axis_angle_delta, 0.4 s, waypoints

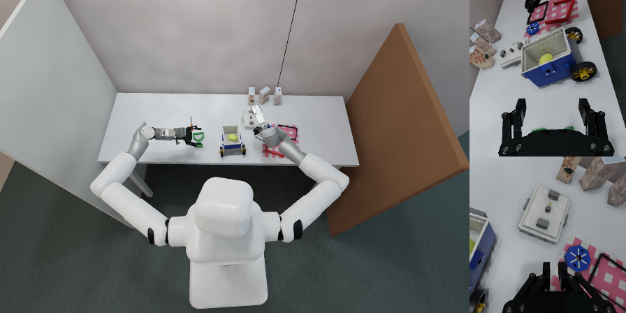R 581 -188 121, 70 8 -71, 33 -92 22, 12. L 518 131 141, 18 -89 -43, -89 3 -45, 70. Camera -180 -25 1245, 46 -2 -89, -3 -100 1

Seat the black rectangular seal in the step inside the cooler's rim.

right position: 2.2 -8.8 -3.8; rotation: 0.38 -0.17 -0.91 27.9; gripper: 1.1
left position: 0.0 0.0 0.0; rotation: 0.78 -0.06 -0.63 0.1; gripper: 7.0
